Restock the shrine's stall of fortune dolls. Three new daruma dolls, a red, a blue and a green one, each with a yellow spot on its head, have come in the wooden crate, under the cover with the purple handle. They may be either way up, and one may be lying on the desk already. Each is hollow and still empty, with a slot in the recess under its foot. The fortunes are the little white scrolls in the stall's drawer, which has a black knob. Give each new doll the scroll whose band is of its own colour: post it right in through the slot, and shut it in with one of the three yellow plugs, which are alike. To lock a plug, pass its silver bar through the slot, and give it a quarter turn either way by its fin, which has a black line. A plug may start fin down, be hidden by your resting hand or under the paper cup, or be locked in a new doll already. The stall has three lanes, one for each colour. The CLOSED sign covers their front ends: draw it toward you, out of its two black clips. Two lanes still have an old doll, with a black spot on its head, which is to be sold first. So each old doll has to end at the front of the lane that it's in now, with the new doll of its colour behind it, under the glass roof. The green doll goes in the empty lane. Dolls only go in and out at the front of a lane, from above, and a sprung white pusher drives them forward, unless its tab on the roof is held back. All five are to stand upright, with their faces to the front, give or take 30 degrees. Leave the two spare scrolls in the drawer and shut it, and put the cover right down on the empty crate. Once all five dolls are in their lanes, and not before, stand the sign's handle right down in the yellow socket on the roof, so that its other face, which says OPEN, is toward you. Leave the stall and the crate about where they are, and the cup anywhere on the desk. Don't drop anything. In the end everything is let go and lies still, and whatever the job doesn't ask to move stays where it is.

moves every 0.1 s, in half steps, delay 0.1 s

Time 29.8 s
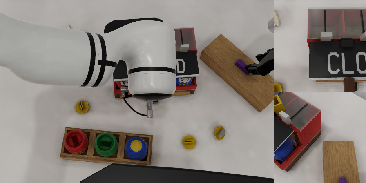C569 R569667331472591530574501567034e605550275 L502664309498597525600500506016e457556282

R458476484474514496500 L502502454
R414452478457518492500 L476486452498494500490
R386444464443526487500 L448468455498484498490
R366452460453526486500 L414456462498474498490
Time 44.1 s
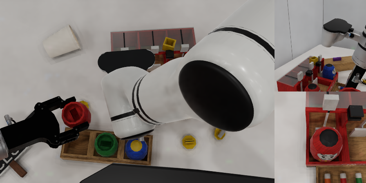C569 R502677305507595530599491505018e518550274 L470645294582534546549500413052e390579221

hold
R500510504
R501516508
R505528512
R505536514
R507536509
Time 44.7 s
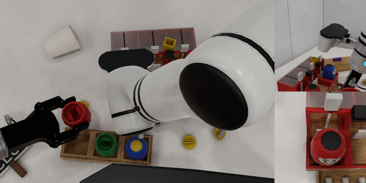C569 R502682308506595530599491506018e519554274 L470645294582534546549500413052e390579221

R507532505
R504522504
R502516500e513520509
R502508500500500500482e511512509
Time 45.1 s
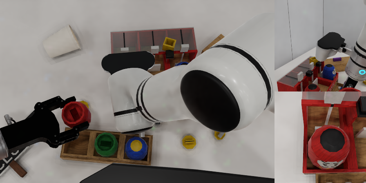C569 R502687309507595530599491506018e520559276 L470645294582534546549500413052e390579221

R504504502500500500482
R502500502500500500491
R502500502500500500491
R502500502500500500491
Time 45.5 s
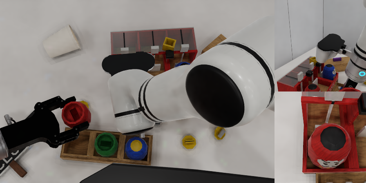C569 R503687309506595530599491506011e521559276 L470645294582534546549500413052e390579221

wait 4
R500486496
R497474492
R491448489500502502491
R490430483498504504491
R489414489486520523491
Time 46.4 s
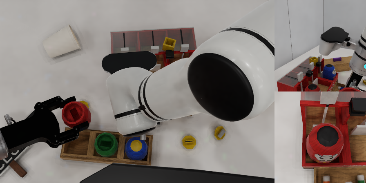C569 R503678305507596528600492504011e526550279 L470645294582534546549500413052e390579221

R488404495474538543491
R495400507468552549491
R498402504466558547491
R505410506464560543491
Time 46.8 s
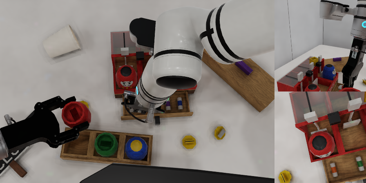C569 R499659301480598507594521473010e548538286 L470645294582534546549500413052e390579221

R506418503462560542491e664506511
R512428499459560540491
R516436497459556536491
R510442495461554536491
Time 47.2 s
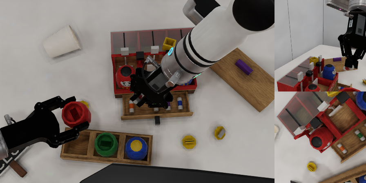C569 R498643300451587494566532432010e578539287 L470645294582534546549500413052e390579221

R505448493463552537491
R505456493465548537491 L520500500498500502490
R506462495467546537491 L538498503
R505470493467540539491 L575494505497500506490
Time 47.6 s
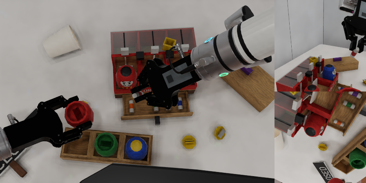C569 R497631298427568495530526408010e598549280 L474645295581535546549500413052e390579223

R505476491468536541491 L603492509495500511490
R503484486466530541491 L609486508497502508490
R500486482466524543491 L599488511497502508490
R499494486471516537491 L571492508497500506490
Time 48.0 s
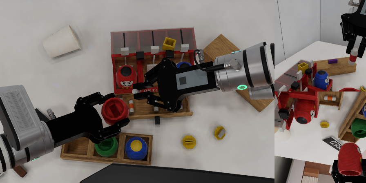C569 R498626297409542501504511401010e610565269 L494644296578543545550499413052e392581230

R499500486475510530491 L547490506
R495506492486504517491 L520500502
R496518496495502507491 L508500501
R496518500
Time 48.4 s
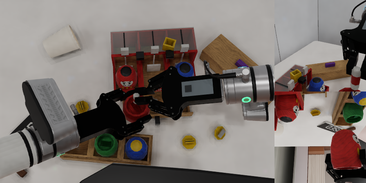C569 R498628296405530501499501400010e611577263 L500643297578544545550500413052e394582235

R498518498
R498512498
R498508498
hold
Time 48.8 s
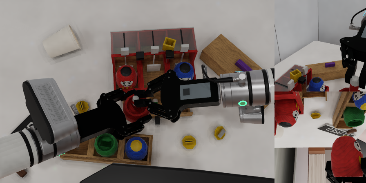C569 R497630296405530501499500400010e610579263 L500643297578544544550500413052e394583236

hold
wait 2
R500504500
R500506502
R502508500502500498491
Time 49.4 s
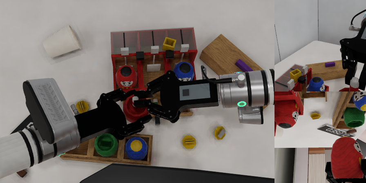C569 R497631296405530501499500400010e610580262 L500643297578544544550500413052e394583236

R502510500
R502512502504500498491
R502514502
R500512500
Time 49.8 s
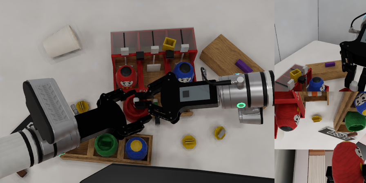C569 R498634296405531502499503400010e610581262 L500643297578544544550500413052e394583236

R500512500
R500508500
R500508500
R500510498
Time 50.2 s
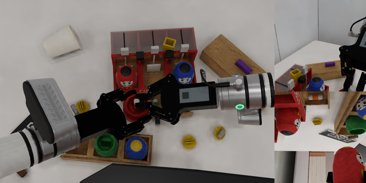C569 R498636296405531502499503400010e609582262 L500643297578544544550500413052e394583236

R500510498
R500508500
R500506500
R500504500
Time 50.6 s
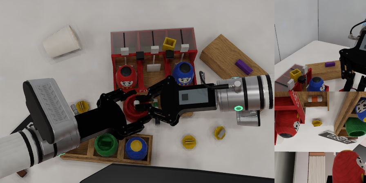C569 R498637296405531502499503400010e609583262 L500643297578544544550500413052e394583236

hold
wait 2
R500500500500500500514
R500500500500500500512
R500500500500500500509
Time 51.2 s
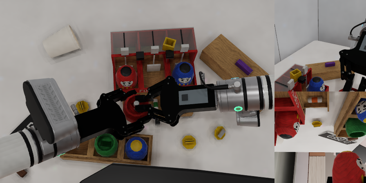C569 R498637296405531502499502400020e609583262 L500643297578544544550500413052e394583236

hold
hold
hold
R500488500
R500476500
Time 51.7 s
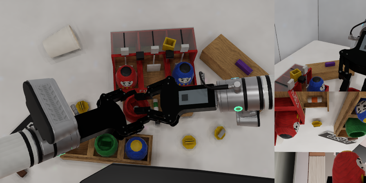C569 R498637296405531502499502400021e609581262 L500643297578544544550500413052e394583236

R508468501519494492500
R516466503537488485500
R528486501556476475500 L472498497
R536506499571468465500 L445498495
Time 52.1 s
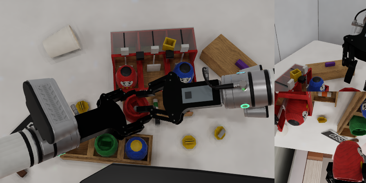C569 R500632294409540501511526404021e612573263 L499642296579543544549499413052e393581234

R538514499575462465500 L427508495
R540514498573456465500 L425508495
R540516498569452466500 L453506496
R536516499567446466500 L482504498
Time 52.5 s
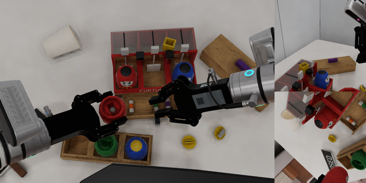C569 R508636293421562501549562439021e613559267 L486643296578544545550500413052e390577230

R536520499563442464500
R534520501561440466500
R532524501555434467500
R532528499551432467500
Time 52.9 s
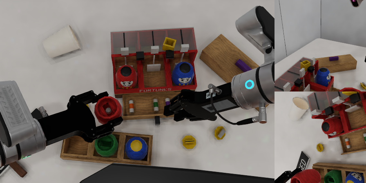C569 R517642292440580500580560497021e608548272 L486643296578544544550500413052e389576229

R530532497547428468500
R532538495543424468500
R530542493537422468500
R529546489531420467500
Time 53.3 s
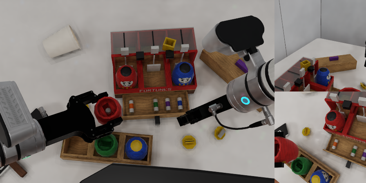C569 R525651291461592501576531557021e599544279 L486643296578544544550500413052e389576229

R527550489525418468500
R527554491521418468500
R529556491515418467500
R527558489511416467500
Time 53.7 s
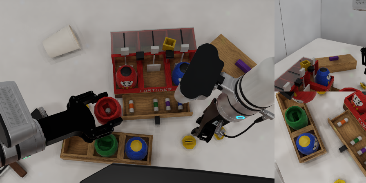C569 R533663289486599500532505595021e586547287 L486643296578544544550500413052e389576229

R513560491506434475500e432546524
R501562490502452482500e441554517
R493554491499476490500
R485540489498492498500
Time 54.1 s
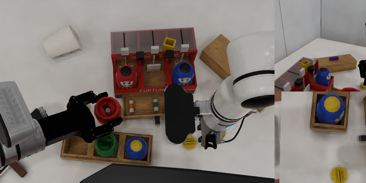C569 R535675289500600500496500600021e575554291 L486643296578544544550500413052e389576229

R488520495
R495506494
hold
hold
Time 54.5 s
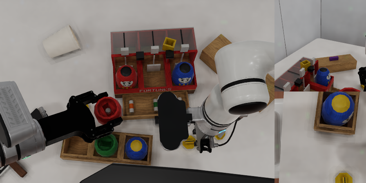C569 R534677288500600500495500600021e572558291 L486643296578544544550500413052e389576229

R496506498
R492512499
R488526499
R484536497
R488538495
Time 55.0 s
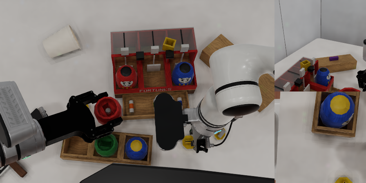C569 R532682289500600500496500600021e570561291 L486643296578544544550500413052e389576229

R491536495
R498526496
R497516494
R498508498500502500480
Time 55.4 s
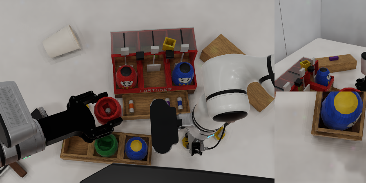C569 R531687288500600500495500600021e568566291 L486643296578544544550500413052e389576229

R498502498500502500480
R500500500500500500490
hold
hold
